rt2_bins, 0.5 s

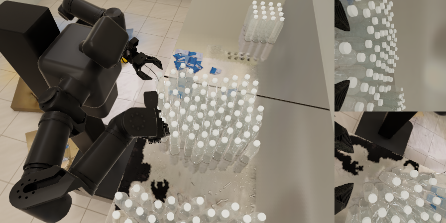R 270 -126 328, -14 35 -93, 93 36 0, 57. L 175 262 245, 91 -37 -21, -38 -93 -1, 86. Camera 431 -526 1148, -14 53 -84, 97 26 0

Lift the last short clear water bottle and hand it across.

0 128 128 128 128 128 128 98 138 72 127 128 128 128 23
